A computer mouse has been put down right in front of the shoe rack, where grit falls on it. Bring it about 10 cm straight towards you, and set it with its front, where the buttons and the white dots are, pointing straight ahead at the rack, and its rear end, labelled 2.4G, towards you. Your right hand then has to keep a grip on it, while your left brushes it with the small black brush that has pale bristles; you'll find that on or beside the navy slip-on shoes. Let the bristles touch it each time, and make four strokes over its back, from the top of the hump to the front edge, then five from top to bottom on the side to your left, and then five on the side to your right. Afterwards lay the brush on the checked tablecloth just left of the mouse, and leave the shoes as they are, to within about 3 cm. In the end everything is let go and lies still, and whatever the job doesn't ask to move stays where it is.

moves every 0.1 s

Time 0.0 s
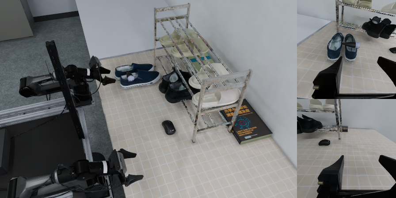C545 R493726377590535527530495405100 L450730522586541531539487409100

R502500505497497503500
R504500510495494505500
R511498524487485510495
R518494536481477513495
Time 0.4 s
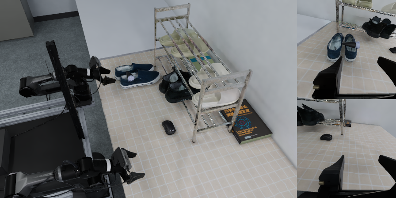C545 R494729381582548531541490409097 L450730522586541531539487409100

R527494550475470516495
R534496559471466517500
R538500567469463516500
R539504571469461515500
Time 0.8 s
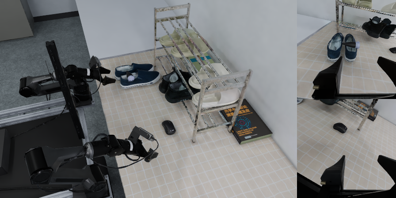C545 R505728400555574538574477437093 L450730522586541531539487409100

R537509572470460514495
R536512571472459514495
R535513570474459512495
R534512570476458511500
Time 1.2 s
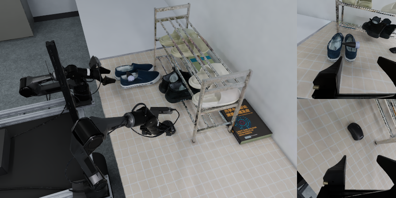C545 R517731422529591531595477478087 L450730522586541531539487409100

R532512566479460509500
R529512562480461508500
R520510545485469505500
R512508530489477504500
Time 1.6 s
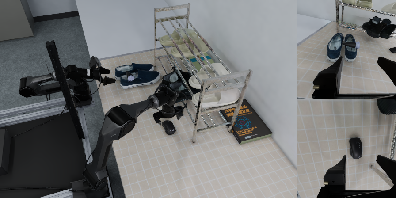C545 R528736445509598519596487526086 L450730522586541531539487409100

R505505513494487502500
R502502504496494501500
R500501500498497500500
hold
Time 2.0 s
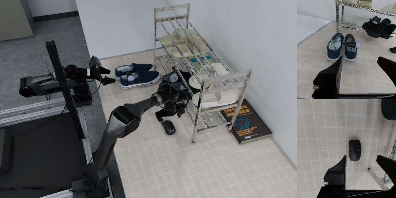C545 R529737447506598516594489533086 L450730522586541531539487409100

hold
hold
R500507501498499502500
R500513502498499503500
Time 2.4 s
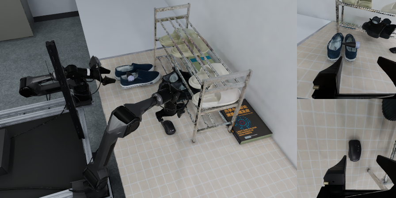C545 R530738448506599515593489534086 L450730522586541531539487409100

R499528503497500506500
R499539504497501508500
R499541504498501507500
R499537504499501506500
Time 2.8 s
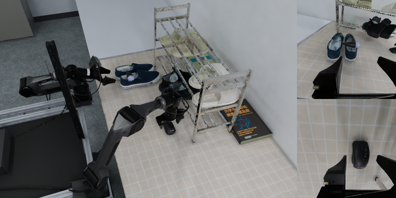C545 R529748448499599510594498535086 L450730522586541531539487409100

R500524504501501503500
R501516504
R501508502502501500492
R500505501501501501492
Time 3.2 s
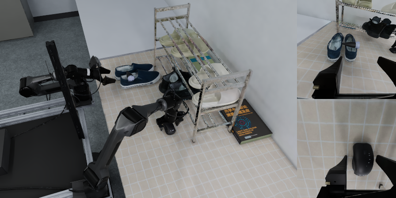C545 R529754449497599510594499535081 L450730522586541531539487409100

R500504500501501501485
R500503500501501501485
R500502500501501501485
R500502500501501501485
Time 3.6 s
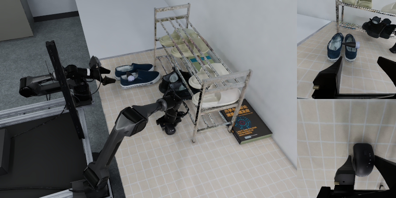C545 R529755449497599510594500535058 L450730522586541531539487409100

R499502500501501501485
R500501500501501500485
R500501500500501500485
R500501500500501500492
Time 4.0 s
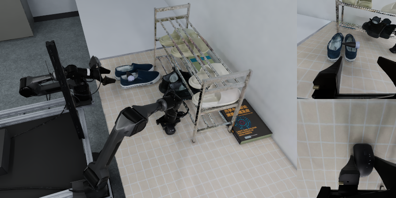C545 R528755449496599511594500535051 L450730522586541531539487409100

R500501499500501500492
R499497499500501500492 L502499501495497502494
R498492498 L503497502489495504494
R492485495499511501490 L510493506476487509490
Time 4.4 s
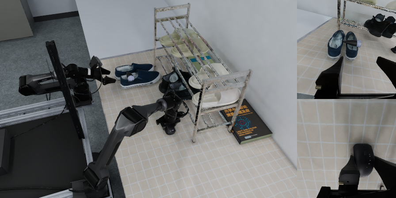C545 R528755449496599511594500534051 L450731522582548531543483412093

R487478493499520501490 L516488510466480512493
R481478492499537500490 L523487513458473514490
R477481492499548499490 L526489513456469515493
R474487494499555498490 L527492513455466517490
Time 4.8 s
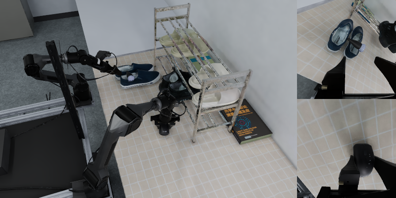C545 R521751445498600509600503492051 L457726527563573525570459442080

R474490494500558497490 L527493512455465518493
R475491494502559496490 L527494512455464518491
R476491493503558496490 L527495510455464518493
R478494494504556496490 L527495509456465518490
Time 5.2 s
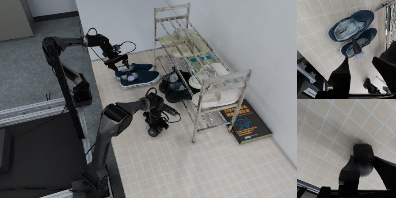C545 R511751442505600505574500432051 L466724532539592504592461497068

R479497494505554496490 L526494508457466518493
R484498496505542496490 L520495505466474514490
R489498498504531496490 L514496502475481510493
R496494501503516497490 L507498499485490506500
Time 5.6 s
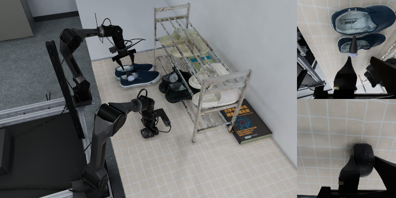C545 R505753439510599503535500406051 L473723535528594481591480536057

R501492502502507497490 L503499498492496503500
R503491503501502497490 L501499497496499501500
R503491503501500497490 L501499498
R503491503501499497490 L502499498
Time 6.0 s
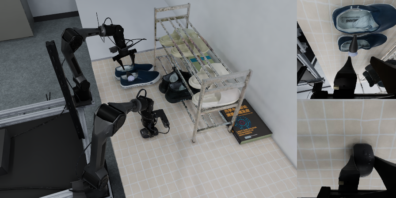C545 R505753439510599503530500405051 L473723535527594479591483538057

R503491503501499497490 L501499498
R503492502
R502494502
R501496502
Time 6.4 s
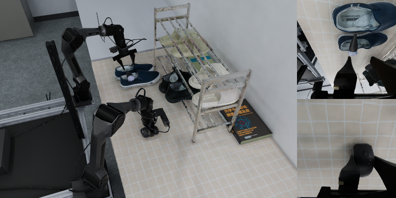C545 R505752439512599504531500405051 L473723534527594477591483538057

R501498501
hold
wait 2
R501501500 L500506500499500502500
R501503500 L501513500499500503500
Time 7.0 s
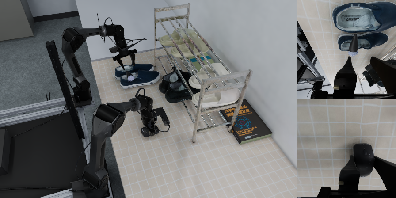C545 R506751440513599504531500405051 L473724534526594476591485539057

R502506500500499500490 L500528499498500506500
R502510500 L500540499498500508500
R502511500 L500544498499500507500
R502512500499499500490 L500541499500501506500
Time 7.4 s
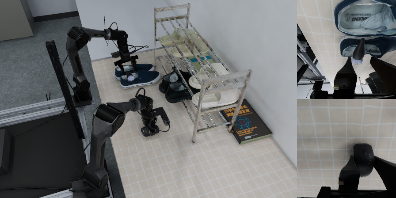C545 R506751441514599506532501405051 L473735533518594472592494540057

R501512498498499500531 L500529500501501503500
R500511498498499500531 L499519501
R499510498499499501521 L499511501
R499510497 L499506500
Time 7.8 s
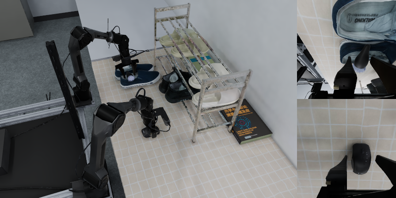C545 R507752441515599506532501405081 L473740534517595472591496541057

R497504496 L499504500502501500460
R494499496 L499504499502501500460
R490490494504498501500 L499504500502501500460
R486482493509497500500 L499504500502502500466
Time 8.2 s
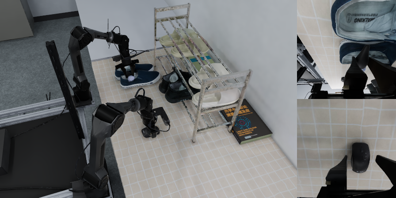C545 R506750440515599508534502406081 L474740534517595472591495540035

R484486493521494496500 L499503500501502500466
R485493496530493493500 L499503500501501500466
R488500497533496486500 L499498499
R491500499532499480500 L499492500
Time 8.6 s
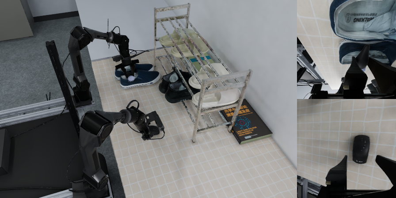C545 R500748438521590538541527413081 L474740534517595473592494540035

R493498501527503476500 L500482495502502499490
R498496500516503480500 L500483496502502499490
R498496499511507478500 L503475493503504498490
R497498496504511473500 L512477476511512492490
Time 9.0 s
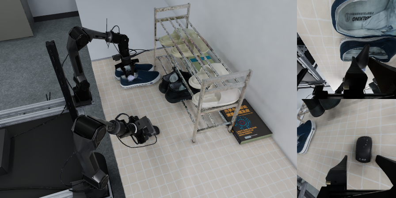C545 R496747439542573554546535418081 L474737531517596476593492535035

R494500494500515468500 L520479459519521485490
R494502490492519464500 L527486444524528477490
R493502485488522463500 L531492440526532472490
R494500483487519469500 L533493437524535468490
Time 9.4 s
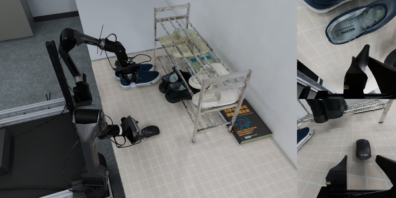C545 R492748439574553541541514410081 L481735512533594492594467496035

R496496486490516475500 L535491436521537465490
R499497490493510485500 L536489433517539463490
R501498492496506492500 L536487430514541463490
R502500494497503496500 L534485427511544464490
